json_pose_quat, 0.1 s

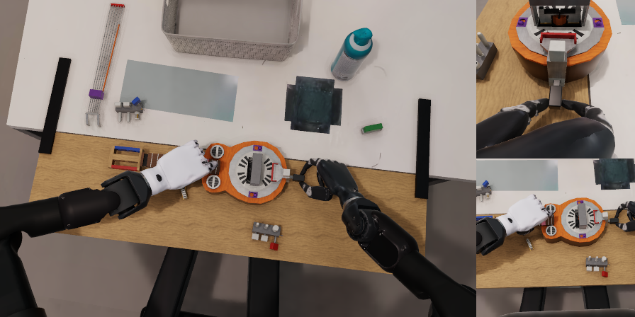R 477 -167 25, -8 70 -71, 100 9 -3, 14, tips -16 97 166, -15 138 176, -33 104 137, -39 104 115, -53 104 115. L 446 76 88, -8 -22 -97, 47 -87 16, 55, tips 41 99 150, 42 174 146, 50 116 106, 63 116 91, 86 113 82. Camera 297 -33 1038, 20 3 -98, 14 -99 0
{"right": {"position": [0.477, -0.167, 0.025], "rotation": [0.291, -0.628, -0.678, -0.248], "gripper": 0.014, "thumb": [-0.016, 0.097, 0.166], "index": [-0.015, 0.138, 0.176], "middle": [-0.033, 0.104, 0.137], "ring": [-0.039, 0.104, 0.115], "little": [-0.053, 0.104, 0.115]}, "left": {"position": [0.446, 0.076, 0.088], "rotation": [0.099, 0.964, 0.236, -0.065], "gripper": 0.055, "thumb": [0.041, 0.099, 0.150], "index": [0.042, 0.174, 0.146], "middle": [0.050, 0.116, 0.106], "ring": [0.063, 0.116, 0.091], "little": [0.086, 0.113, 0.082]}}

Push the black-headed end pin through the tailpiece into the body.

{"right": {"rotation": [0.291, -0.628, -0.678, -0.247], "gripper": 0.000}, "left": {"position": [0.448, 0.078, 0.079], "rotation": [0.103, 0.964, 0.239, -0.059], "gripper": 0.060}}
